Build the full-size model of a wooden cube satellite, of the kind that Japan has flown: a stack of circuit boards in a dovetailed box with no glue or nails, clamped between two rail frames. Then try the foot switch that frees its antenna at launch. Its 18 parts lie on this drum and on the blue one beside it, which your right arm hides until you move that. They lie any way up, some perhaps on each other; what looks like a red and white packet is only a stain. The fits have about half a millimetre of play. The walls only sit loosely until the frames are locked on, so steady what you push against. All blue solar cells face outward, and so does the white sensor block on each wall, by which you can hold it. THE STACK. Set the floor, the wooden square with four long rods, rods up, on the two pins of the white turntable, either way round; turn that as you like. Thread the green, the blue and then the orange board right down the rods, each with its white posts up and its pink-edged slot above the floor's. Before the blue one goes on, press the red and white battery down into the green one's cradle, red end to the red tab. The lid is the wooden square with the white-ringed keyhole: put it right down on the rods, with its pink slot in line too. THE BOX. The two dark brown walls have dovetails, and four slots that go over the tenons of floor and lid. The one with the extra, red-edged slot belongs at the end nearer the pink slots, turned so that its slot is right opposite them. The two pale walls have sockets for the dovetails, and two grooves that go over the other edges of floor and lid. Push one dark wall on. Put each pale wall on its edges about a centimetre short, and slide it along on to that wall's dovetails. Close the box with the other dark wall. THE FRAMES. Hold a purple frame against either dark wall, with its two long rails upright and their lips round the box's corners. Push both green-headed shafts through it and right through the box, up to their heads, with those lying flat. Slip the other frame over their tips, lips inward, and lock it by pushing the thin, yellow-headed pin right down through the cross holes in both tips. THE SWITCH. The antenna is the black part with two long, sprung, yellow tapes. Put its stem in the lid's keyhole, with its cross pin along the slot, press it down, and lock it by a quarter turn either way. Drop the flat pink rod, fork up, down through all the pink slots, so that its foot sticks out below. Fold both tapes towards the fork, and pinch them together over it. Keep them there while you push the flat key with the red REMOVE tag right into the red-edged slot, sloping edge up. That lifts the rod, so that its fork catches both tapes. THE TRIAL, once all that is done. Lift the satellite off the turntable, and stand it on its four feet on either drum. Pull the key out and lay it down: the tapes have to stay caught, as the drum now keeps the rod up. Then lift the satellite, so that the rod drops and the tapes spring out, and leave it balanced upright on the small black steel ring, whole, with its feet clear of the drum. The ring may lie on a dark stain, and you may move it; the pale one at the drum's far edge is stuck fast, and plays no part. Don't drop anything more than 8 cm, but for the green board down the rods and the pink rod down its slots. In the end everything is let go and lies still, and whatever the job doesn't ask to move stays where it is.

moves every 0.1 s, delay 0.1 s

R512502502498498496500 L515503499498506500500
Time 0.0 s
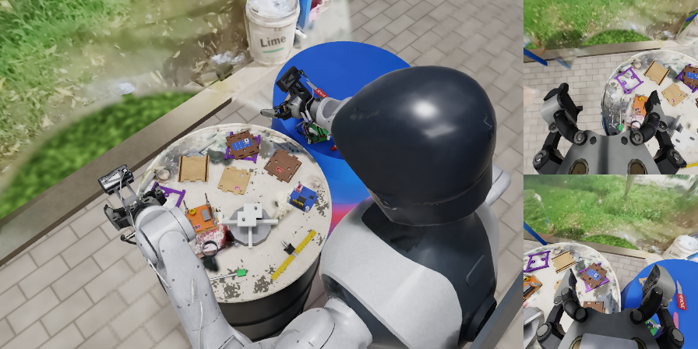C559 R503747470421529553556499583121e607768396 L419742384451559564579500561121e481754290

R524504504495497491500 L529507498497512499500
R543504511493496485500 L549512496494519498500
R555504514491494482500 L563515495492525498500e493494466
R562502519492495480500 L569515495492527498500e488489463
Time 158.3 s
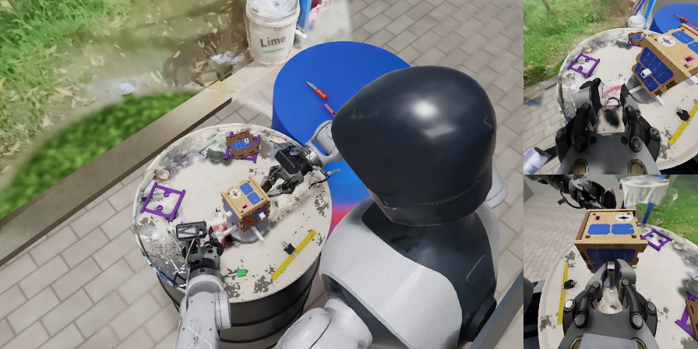C559 R497767399422524443441499581012e624735434 L461766374487537592599499514032e469713242

R496501507
R496501507
R496500508
R496500509
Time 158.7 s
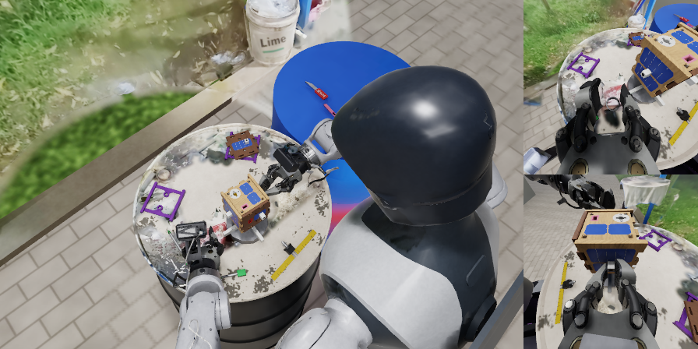C559 R496767400422524442440499580012e623735434 L461766374487537592599499514032e469713242

R498501507
R499501503
R500501502
R500501502
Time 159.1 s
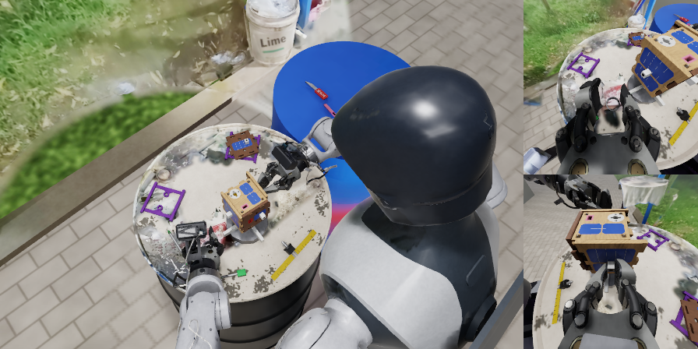C559 R496767402421524443441499581012e623735434 L461766374487537592599499514032e469713242

R500501502
R500501502
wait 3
R506500505
R512500509
R517499513506494502490
R519499515512487505490
R512497517518482507490
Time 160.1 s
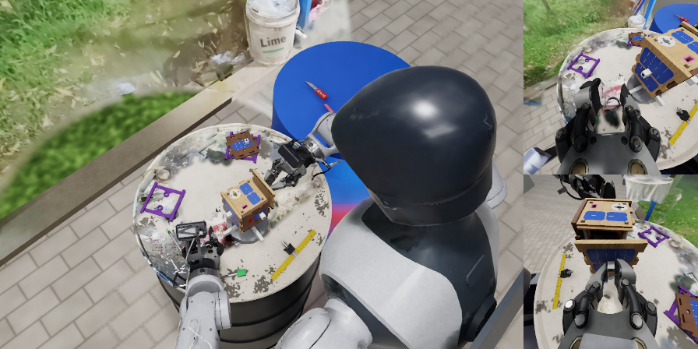C559 R501768406425528439436492576012e624733435 L461766374487537592599499514032e469713242

R507497513521479508490
R502493509521478509490
R502493508521478508490e476482513
R502493508521478508490e476474515
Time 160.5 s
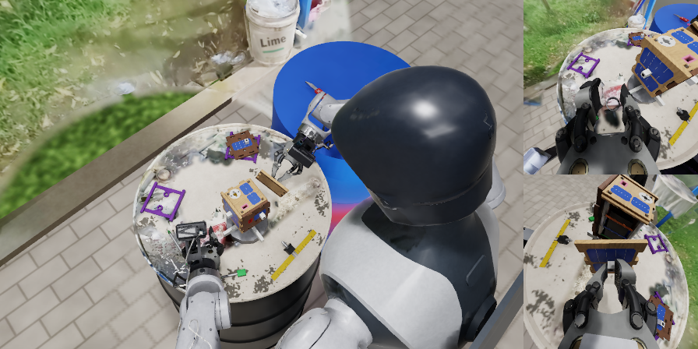C559 R506770412445544429417462541012e617729438 L461766374487537592599499514032e469713242

R503493509522477508490
R503493508521477508490
R503493507521477508490
R504495507522477508490e482469509
